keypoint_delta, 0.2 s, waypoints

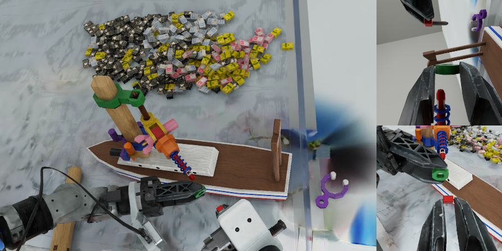R -68 571 227, -52 33 79, 83 -2 55, 9. L -110 581 273, 99 9 9, -10 98 17, 21. Camera 717, -17 81 56, 98 21 0

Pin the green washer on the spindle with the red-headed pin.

R499497501506497506491497496 L502496501502479497497520504
